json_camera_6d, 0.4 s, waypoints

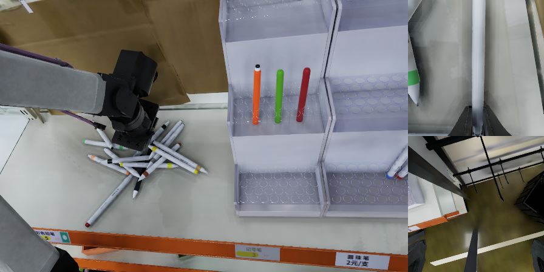R 452 43 178, 31 14 94, 91 24 -34, 90. L -137 -7 698, -1 20 98, 31 -93 20, 9. Camera 550, -18 -56 -81
{"right": {"position": [0.452, 0.043, 0.178], "rotation": [0.274, -0.960, 0.055, 0.909, 0.240, -0.342], "gripper": 0.090}, "left": {"position": [-0.137, -0.007, 0.698], "rotation": [-0.950, -0.306, 0.055, 0.311, -0.930, 0.195], "gripper": 0.009}}

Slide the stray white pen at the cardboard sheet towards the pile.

{"right": {"position": [0.452, 0.043, 0.178], "rotation": [0.274, -0.960, 0.054, 0.909, 0.241, -0.340], "gripper": 0.090}, "left": {"position": [-0.143, 0.002, 0.691], "rotation": [-0.947, -0.315, 0.061, 0.320, -0.918, 0.236], "gripper": 0.003}}
